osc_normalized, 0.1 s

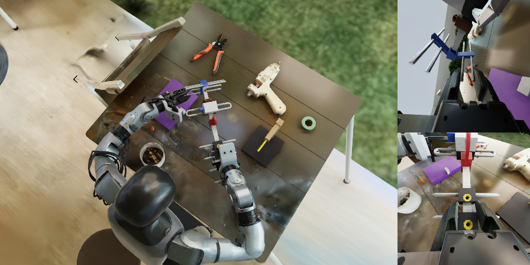R 314 -23 101, 46 69 -56, 78 -61 -12, 30. L 414 190 102, 91 -38 -18, -26 -18 -95, 24. Camera 51 -151 1237, 23 19 -96, 61 -79 -1

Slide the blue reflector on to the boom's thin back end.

[-0.004, -0.003, 0.000, 0.000, 0.000, 0.000, 1.00, -0.011, -0.012, -0.004, 0.000, 0.000, 0.000, 1.00]
